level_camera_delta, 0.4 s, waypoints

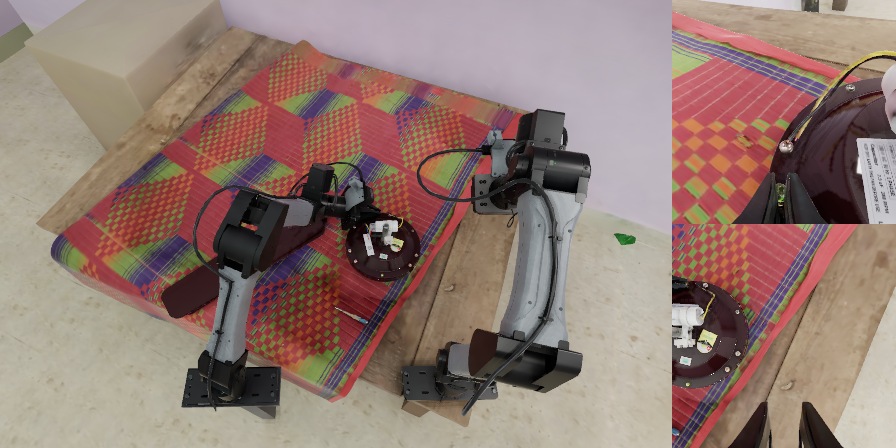R 270 605 426, -2 89 46, 100 2 0, 17. L 85 857 571, 93 36 7, 6 6 -100, 7. Camera 923, -2 85 53, 100 2 0

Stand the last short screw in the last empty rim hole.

R500500500500500500499 L500506500499500501496
